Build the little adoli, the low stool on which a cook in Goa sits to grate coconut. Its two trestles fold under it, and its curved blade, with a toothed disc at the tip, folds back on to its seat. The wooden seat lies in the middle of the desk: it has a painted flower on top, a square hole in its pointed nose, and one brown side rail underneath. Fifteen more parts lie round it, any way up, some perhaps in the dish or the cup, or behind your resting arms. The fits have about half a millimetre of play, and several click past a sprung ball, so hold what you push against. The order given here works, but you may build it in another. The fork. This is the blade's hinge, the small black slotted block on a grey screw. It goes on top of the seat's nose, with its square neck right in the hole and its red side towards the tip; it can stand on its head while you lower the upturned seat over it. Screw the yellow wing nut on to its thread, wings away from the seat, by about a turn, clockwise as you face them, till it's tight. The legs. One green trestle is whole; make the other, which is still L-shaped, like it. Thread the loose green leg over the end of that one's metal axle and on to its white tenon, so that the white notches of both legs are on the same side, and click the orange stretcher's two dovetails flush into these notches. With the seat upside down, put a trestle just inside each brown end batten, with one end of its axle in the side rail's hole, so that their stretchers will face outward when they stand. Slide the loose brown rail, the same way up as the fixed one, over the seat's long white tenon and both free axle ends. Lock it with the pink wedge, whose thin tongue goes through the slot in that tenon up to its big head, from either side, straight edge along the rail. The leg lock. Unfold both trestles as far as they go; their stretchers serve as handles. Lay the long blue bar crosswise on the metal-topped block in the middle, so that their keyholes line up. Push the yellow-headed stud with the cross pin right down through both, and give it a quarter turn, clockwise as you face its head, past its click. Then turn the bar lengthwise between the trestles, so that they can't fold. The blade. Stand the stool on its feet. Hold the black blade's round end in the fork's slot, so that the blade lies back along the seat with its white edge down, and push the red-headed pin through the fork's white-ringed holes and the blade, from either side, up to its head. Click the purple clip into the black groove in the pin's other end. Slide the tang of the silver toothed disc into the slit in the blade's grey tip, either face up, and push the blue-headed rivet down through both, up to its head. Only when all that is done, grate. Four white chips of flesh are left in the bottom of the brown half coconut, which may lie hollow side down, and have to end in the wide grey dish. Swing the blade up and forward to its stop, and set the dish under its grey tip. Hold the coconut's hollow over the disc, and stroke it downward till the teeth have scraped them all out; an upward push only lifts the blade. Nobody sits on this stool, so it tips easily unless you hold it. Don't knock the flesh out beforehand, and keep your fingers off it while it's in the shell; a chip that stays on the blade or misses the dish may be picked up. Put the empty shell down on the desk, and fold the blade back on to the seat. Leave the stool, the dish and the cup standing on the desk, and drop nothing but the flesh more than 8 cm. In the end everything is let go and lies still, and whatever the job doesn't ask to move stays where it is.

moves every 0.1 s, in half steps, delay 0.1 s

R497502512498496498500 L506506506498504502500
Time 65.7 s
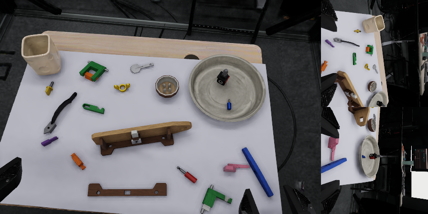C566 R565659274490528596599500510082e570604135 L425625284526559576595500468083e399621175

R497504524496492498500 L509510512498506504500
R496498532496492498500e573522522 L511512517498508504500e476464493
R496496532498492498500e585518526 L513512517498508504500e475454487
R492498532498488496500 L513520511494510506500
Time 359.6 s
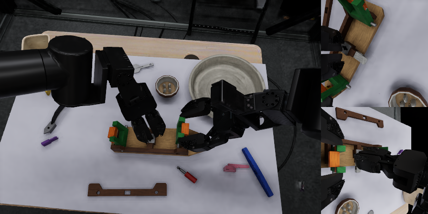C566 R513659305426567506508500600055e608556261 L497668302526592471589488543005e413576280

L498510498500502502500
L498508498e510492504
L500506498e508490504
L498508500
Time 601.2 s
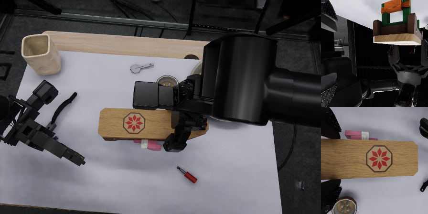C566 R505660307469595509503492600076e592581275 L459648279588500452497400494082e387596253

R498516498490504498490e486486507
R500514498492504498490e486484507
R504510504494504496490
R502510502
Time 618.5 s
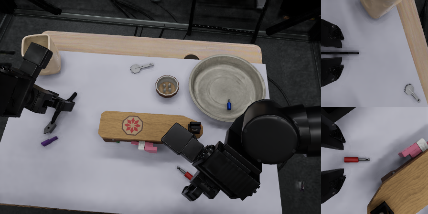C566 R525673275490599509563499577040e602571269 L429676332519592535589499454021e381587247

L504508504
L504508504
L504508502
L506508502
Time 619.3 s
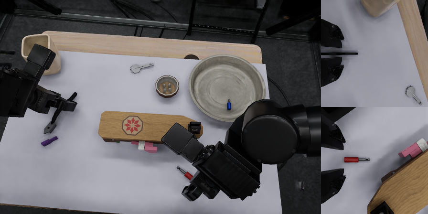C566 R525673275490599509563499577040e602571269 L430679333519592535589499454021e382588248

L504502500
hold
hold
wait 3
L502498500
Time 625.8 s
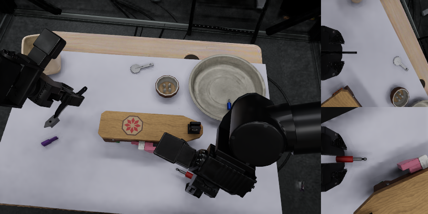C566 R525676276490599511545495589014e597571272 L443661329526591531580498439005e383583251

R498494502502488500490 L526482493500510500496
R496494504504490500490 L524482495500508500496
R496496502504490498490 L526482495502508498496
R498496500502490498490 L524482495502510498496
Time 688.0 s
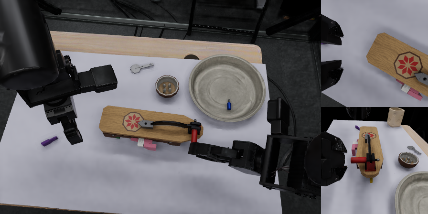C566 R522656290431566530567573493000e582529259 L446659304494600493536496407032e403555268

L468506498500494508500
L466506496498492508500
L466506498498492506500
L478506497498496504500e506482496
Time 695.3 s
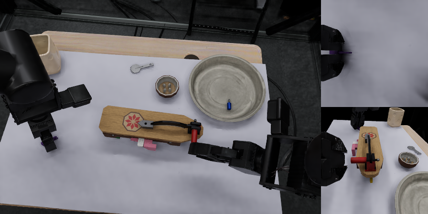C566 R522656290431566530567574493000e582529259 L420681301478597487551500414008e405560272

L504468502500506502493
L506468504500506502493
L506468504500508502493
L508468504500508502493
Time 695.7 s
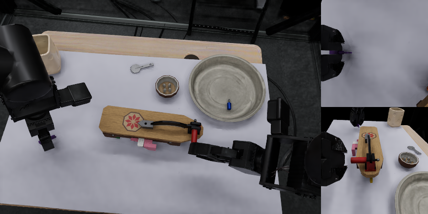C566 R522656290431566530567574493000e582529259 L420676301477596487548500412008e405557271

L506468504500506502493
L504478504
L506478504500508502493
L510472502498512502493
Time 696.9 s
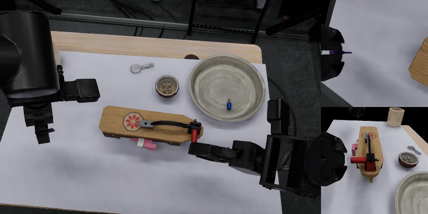C566 R522656290431566530567574493000e582529259 L424660302470595489530498405007e410545269

L512470505500514502493
L512470505500514502493
L510470504500512504493e520468491
L506478502500508504493e518476495
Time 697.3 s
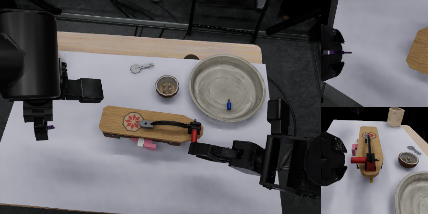C566 R522656290431566530567574493000e582529259 L427654302467594491520498402008e413540268

L506478502498510502493
L508474502498512502493
L512470507500514504493
L512470505500514504493
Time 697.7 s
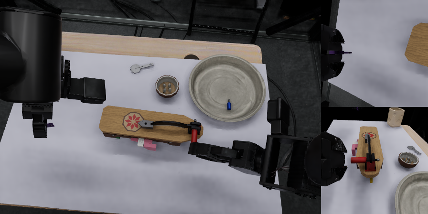C566 R522656290431566530567574493000e582529259 L428650303465593492514497401008e415536266

L512470505500514504493
L510472504498512504493
L510474504498514504493
L510472504500514504493
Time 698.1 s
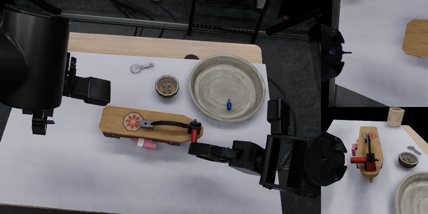C566 R522656290431566530567574493000e582529259 L430645303462592494505496400007e418531264

L512470505500514504493
L512470507498516504493
L512472505498516504493
L506480502500510504493
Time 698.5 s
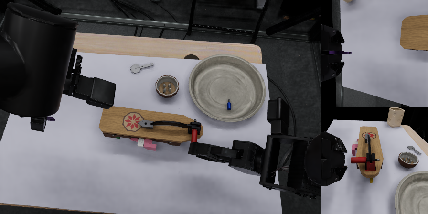C566 R522656290431566530567574493000e582529259 L432639304459591497493494400008e421527261

L508480502500510504493
L512476505498514504493e505488488
L514470505500518504493e505486486
L516472505500518504493
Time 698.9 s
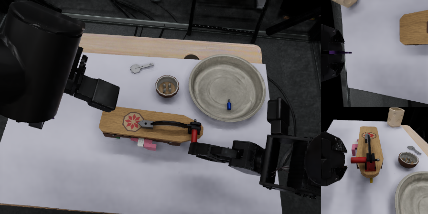C566 R522656290431566530567574493000e582529259 L434634304457590500484492402007e423524259

L514476505498514504493
L514474507500516504493
L516472505500518504493
L516472505500520504493
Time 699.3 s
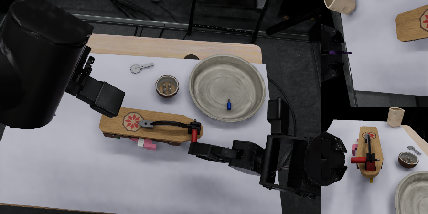C566 R522656290431566530567574493000e582529259 L436630305455589503474491404007e424521256

L516472505500520506493
L516472505502520506493
L518474507504522506493
L520474507504524506493e497492486
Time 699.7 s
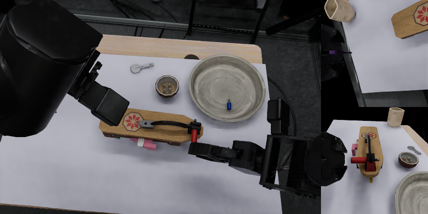C566 R522656290431566530567574493000e582529259 L439625306453587510461490408008e426518253

L516480503502518506493e492498494
L520482503502518504493
L524480505502524506493
L522478507504526506493
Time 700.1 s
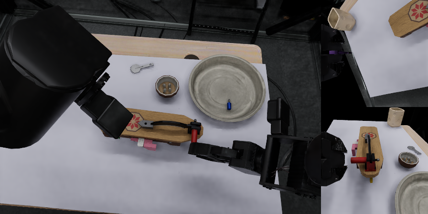C566 R522656290431566530567574493000e582529259 L442621306451585518449489415007e425517250

R506490500494508504500 L522482505504528506493e493496490
R514480499490514505500 L524484505504528508493e490500494
R516480501492514506500 L524488505502524506493
R506486504488520509500 L526490505502528508493
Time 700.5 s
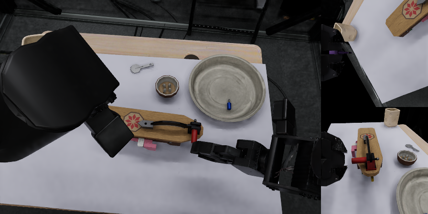C566 R524653290431566531565575485000e584528257 L446618308451582529434487426007e425516248

R499490510483526513500 L528490507504534508493
R496492508490516509500 L520492505504524506493e486506501
R496492510490518509500 L520494505504524506493e482510507
R496492510483524511500 L528500505502530508493
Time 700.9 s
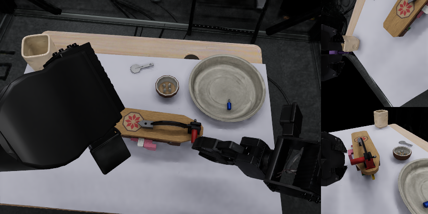C566 R524651292432563536554577467000e590528255 L451616309454579541421484441007e424515247

R496492506488516507500e535510488 L522500501500522506493
R496492508492516508540e539512486 L520498503504520504493
R496490510489520511540 L524496505506526504493e484508503
R494494504488518509534 L520498503504524506493e478512507
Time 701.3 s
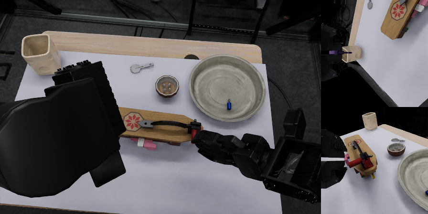C566 R523650294433562540545577455015e596530253 L454616310458576549413482454007e423515246

R496496506488516509516 L520502503504522504493
R494494504488516509505e545522484 L520500503504522502493
R498494506490516507500e551526483 L516500503504520502493
R494494504492514508500 L512498505504516502493e478514505
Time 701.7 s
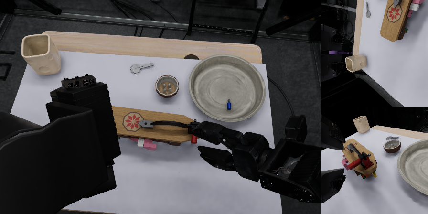C566 R523649295434562543533575443040e602532250 L458616311465574558407481468008e420517247

R494496504492512506500 L512498503504516502493e474518509
R496498502492510506500 L514502501504514500493
R498496502494510506500e537524486 L512502501504514502493
R498498502494510506500e541530484 L510500502504512502493
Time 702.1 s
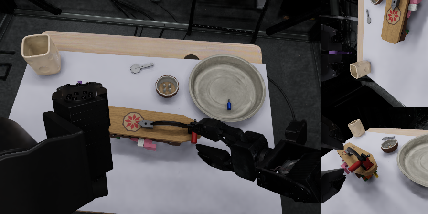C566 R522648296436562545525573436040e606535249 L461616311470571563405480477007e417519247

R496496502494508506500 L510498502502510502493e478518507
R496498502494508504500 L508498500502510502493e471522511
R498498502496506504500 L510502501502508498493
R498498500496506504500e527524489 L508500500502508500493
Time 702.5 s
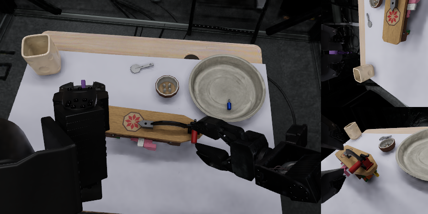C566 R522647297436561547518571432040e611538247 L462616312474570567403479484008e413521248

R498498502494508504500e533528486 L508500502502508500493
R496498502494508504500 L510498502502510500493e478518507
R496498502496506504500 L508500500502510502493e474524509
R498498500496508504500 L510502501502510500493
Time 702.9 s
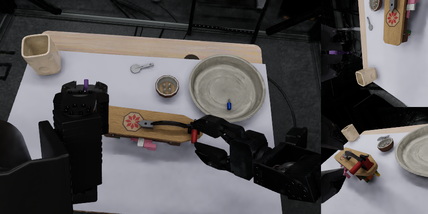C566 R522646297437561548513569429040e615542245 L463616312478568569403479490007e411522248

R498498502494508504500e520522491 L512500501502510500493
R496498500494506504500e522524491 L510500501504510500493
R496498502496506506500 L508498502504508500493e480520505
Le480520507
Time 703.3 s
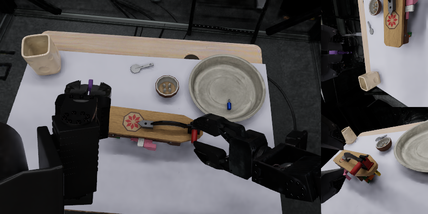C566 R522646298438562549507567426040e618545244 L465616312482567572402478496007e409524248

hold
L504498500
hold
hold
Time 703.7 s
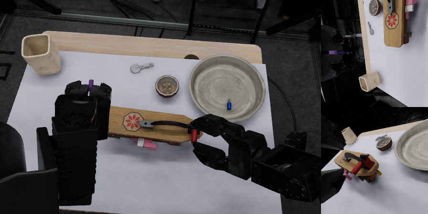C566 R521646298438561549506566425040e618546244 L466616312483567573402478497008e407527249

hold
R500498502496508502500 L508498502502510502493
R500494504492514506500 L514498505504518502493
R496492502490514507500 L512500505504518502494
R496494504490514507500 L512502503504518502493e470526498
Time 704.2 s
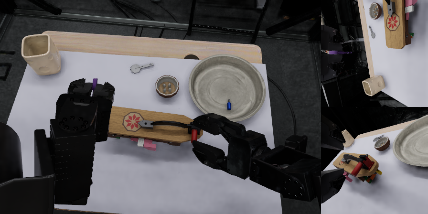C566 R522645299440562551499563422040e618546244 L468616313489565575403478505008e405527248

R494492506488520509500 L518502503506528504493e460536498
R494490508483526513500e506514502 L528502503508534504493
R494492504490516509500e506512500 L514502503506520502494
R494492506490516509500 L514502503506520500493e468530492
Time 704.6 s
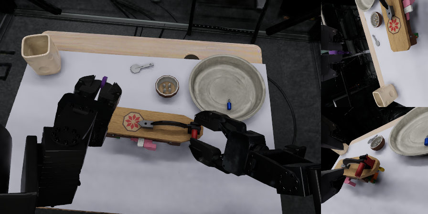C566 R521644300443562554481553418040e619548244 L473616314503561579406474523008e399533247

R496492508483524511500 L524502503508532502493e454544490
R496492508490516507500 L514504503504520500494
R494492508490516507500 L514502505504520498493
R496492510483526511500 L524502505506532496493
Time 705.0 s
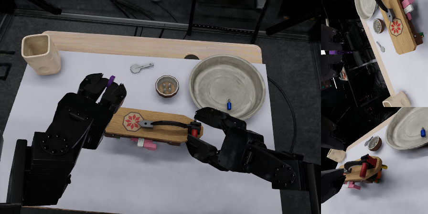C566 R521643301448565555464542417040e619548245 L477616315518557580412473540008e392539245

R494492508492514508500 L510500504504518498493e465546488
R494492508492514510500e502508504 L510502506506518498493e464556490
R496492510483526513500 L528502505508532496493
R496492508490516509500 L514504505504520496493
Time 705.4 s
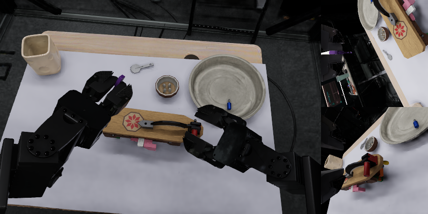C566 R520641303451566557448530420040e618548246 L482616315536552577422472555008e386548242

R494490508492514508500 L512506505504518496493
R498492510483524511500 L524508505508530496493
R494492510490516507500 L512508505506520498493e477550489
R496492510492516508500 L510512504504518498493e480552491
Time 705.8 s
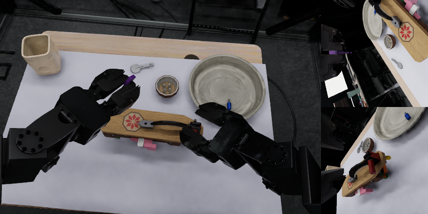C566 R519640305454568557437520425040e617548247 L485617316548548573430470565008e381556239

R496494508485522511500e500508506 L524510503506528496493
R496492508490518509500 L514510507506520496493
R496492508490518509500 L512516505504520498493
R496492508485522511500 L520518503506526496493
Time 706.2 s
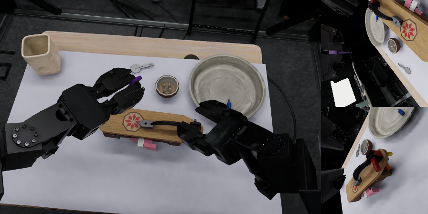C566 R519639306458570557426510433040e616549249 L489618317560544567441469574008e379563238

R494492510490516509500 L514516507504520496493
R494492510490516507500 L514522503502520498493
R498494508486520509500 L518522503504526496493
R496490508490518509500 L516524503504524496493e505512516
